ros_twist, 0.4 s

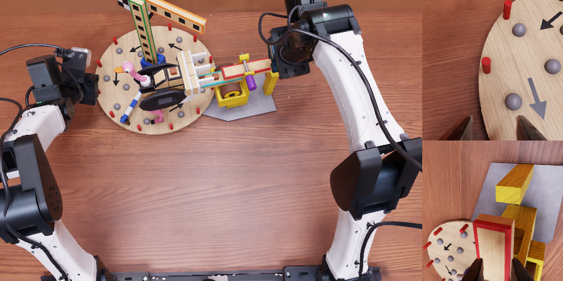R 472 -140 195, 31 17 -94, -92 -19 -34, 18. L 506 312 73, 72 -15 -67, -20 -98 0, 30. Camera 48 24 895, 32 -2 -95, -3 -100 1

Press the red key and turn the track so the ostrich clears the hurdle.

right_twist: {linear: {x: 0.000, y: 0.000, z: 0.000}, angular: {x: 0.00, y: 0.00, z: 0.00}}
right_gripper: {position: 0.017}
left_twist: {linear: {x: 0.109, y: 0.005, z: 0.015}, angular: {x: -0.02, y: -0.09, z: -0.17}}
left_gripper: {position: 0.030}
